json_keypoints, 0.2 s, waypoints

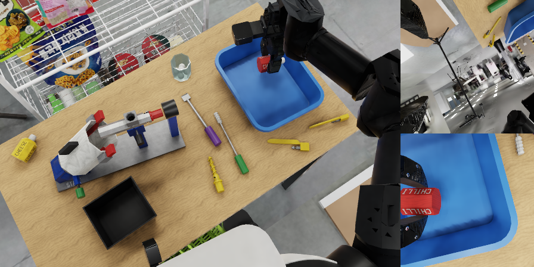R 506 -497 60, 2 2 -100, 93 -36 1, 44. L 119 -94 119, -15 -98 -13, -51 -4 86, 92. Camera 137 6 1077, 28 -19 -94, -57 -82 0
{"right": {"points": [504.3, -499.4, 180.0, 476.6, -485.9, 59.7, 536.1, -508.9, 60.4]}, "left": {"points": [136.9, 23.9, 134.4, 90.8, -95.9, 167.2, 148.0, -91.7, 70.8]}}

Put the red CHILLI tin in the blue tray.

{"right": {"points": [505.2, -503.3, 154.5, 496.0, -499.0, 34.5, 514.6, -506.3, 34.5]}}
